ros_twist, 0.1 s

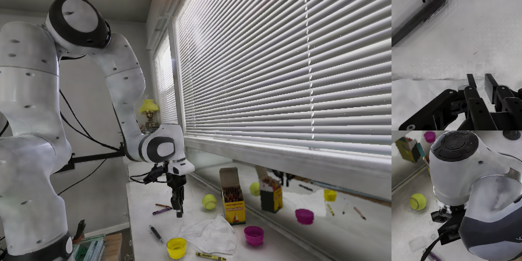R 361 202 40, 1 3 -100, 36 93 3, 19. Camera 266 -526 389, 25 97 -5, 96 -26 -9

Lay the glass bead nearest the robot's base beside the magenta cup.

twist: {linear: {x: 0.084, y: -0.203, z: 0.056}, angular: {x: -0.06, y: -0.11, z: 0.47}}
gripper: {position: 0.000}
